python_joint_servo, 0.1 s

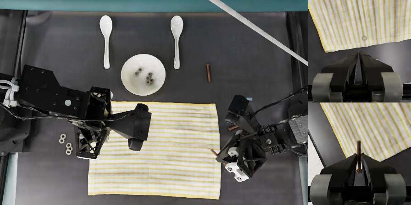R joints 18 -17 52 2 19 53, -105 -157 109, -19 55 -81, 74 -46 -49, 4. L joints -8 -1 20 -1 72 0, -47 141 136, -1 1 -100, -99 14 1, 0. Camera -162 6 797, 27 1 -96, 2 -100 -1
right.servo_j([0.307, -0.298, 0.916, 0.042, 0.324, 0.929])
right.gripper.move(0.004)
left.servo_j([-0.135, -0.021, 0.343, -0.010, 1.260, 0.004])
left.gripper.move(0.000)

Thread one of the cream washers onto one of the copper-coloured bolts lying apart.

right.servo_j([0.311, -0.301, 0.912, 0.036, 0.326, 0.935])
right.gripper.move(0.000)
left.servo_j([-0.150, -0.037, 0.396, -0.010, 1.223, 0.005])
left.gripper.move(0.030)
